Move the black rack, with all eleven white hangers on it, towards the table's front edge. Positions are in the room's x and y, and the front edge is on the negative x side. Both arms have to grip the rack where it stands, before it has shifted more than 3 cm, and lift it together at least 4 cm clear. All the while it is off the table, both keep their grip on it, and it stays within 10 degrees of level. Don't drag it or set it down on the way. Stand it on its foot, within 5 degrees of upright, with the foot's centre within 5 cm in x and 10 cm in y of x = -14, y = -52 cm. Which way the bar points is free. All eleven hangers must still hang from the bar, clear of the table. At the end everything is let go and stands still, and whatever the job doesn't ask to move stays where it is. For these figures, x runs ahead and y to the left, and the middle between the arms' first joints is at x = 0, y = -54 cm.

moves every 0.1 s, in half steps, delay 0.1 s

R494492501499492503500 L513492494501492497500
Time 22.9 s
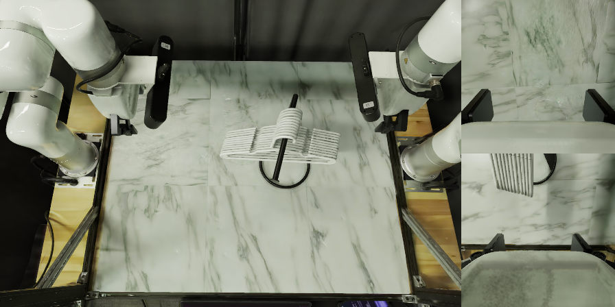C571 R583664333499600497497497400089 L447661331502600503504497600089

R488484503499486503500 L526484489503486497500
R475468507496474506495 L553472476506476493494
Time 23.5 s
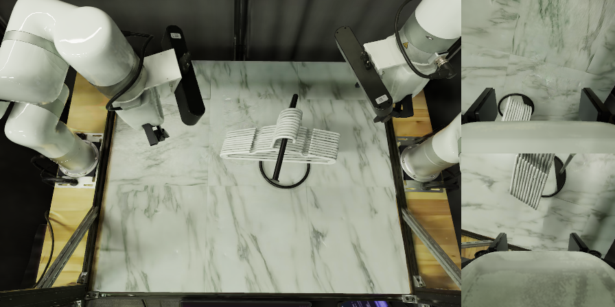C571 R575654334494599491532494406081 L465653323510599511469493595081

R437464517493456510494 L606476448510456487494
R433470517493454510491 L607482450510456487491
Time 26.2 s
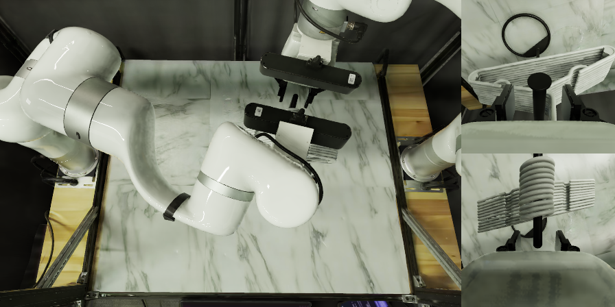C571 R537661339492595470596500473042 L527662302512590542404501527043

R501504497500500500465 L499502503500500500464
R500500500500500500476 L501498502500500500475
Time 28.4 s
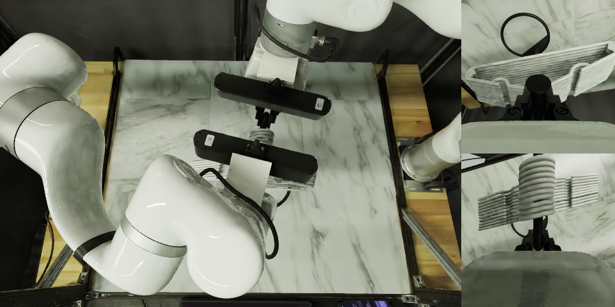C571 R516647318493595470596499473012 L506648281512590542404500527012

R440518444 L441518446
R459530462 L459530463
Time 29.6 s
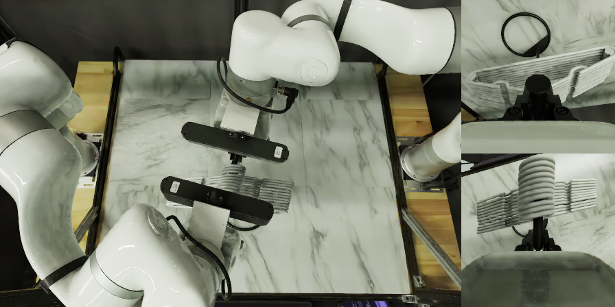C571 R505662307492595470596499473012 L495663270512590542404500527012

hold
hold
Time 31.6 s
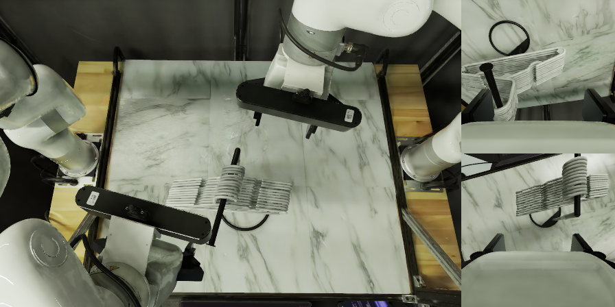C571 R526641312492595470596500474089 L473644262512590542404501527088

hold
hold
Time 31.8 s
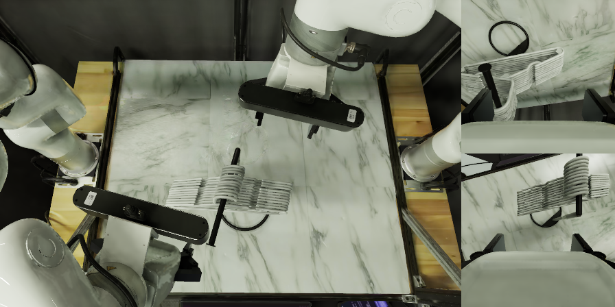C571 R526642312492595470596500474089 L472644262512590542404501527088

hold
hold
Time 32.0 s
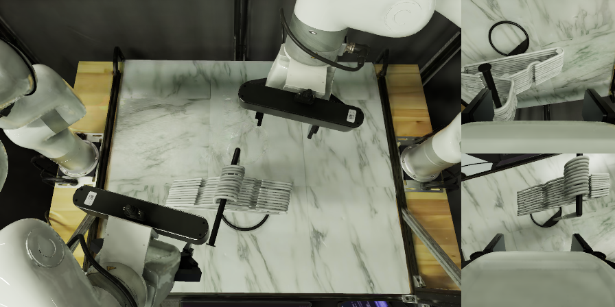C571 R527642312492595470596500474089 L472644262512590542404501527088

hold
hold
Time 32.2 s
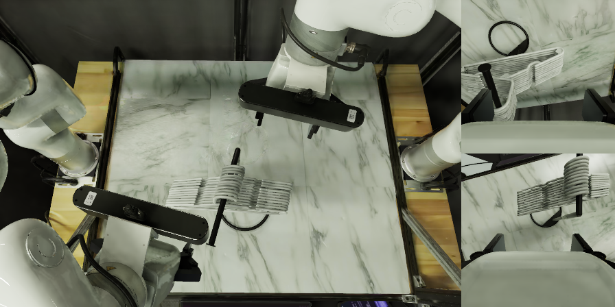C571 R527642312492595470596500474089 L472644262512590542404501527088

hold
hold
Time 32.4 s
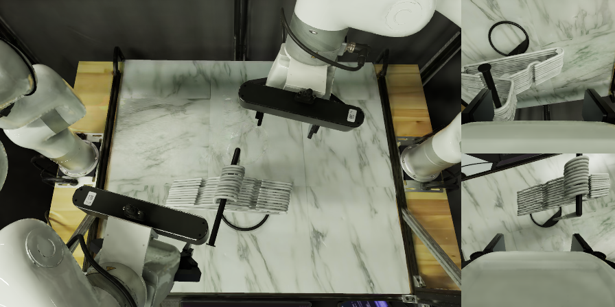C571 R527642312492595470596500474089 L472644262512590542404501527088

hold
hold
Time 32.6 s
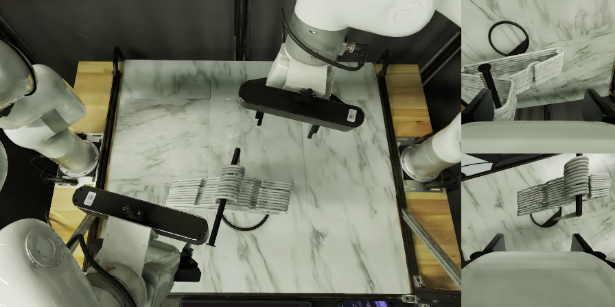C571 R527642312492595470596500474089 L472644262512590542404501527088

hold
hold
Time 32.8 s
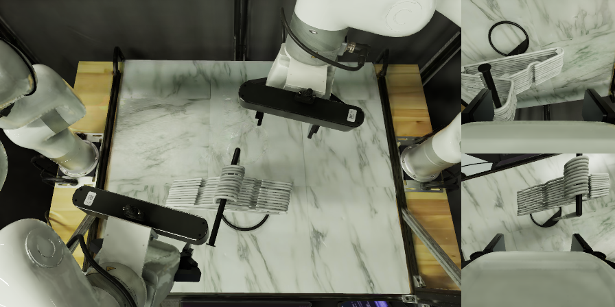C571 R527642312492595470596500474089 L472644262512590542404501527088

hold
hold
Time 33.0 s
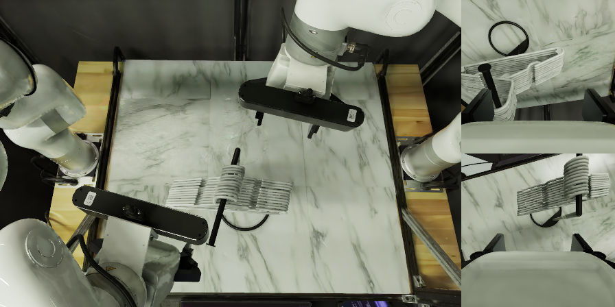C571 R527642312492595470596500474089 L472644262512590542404501527088

done
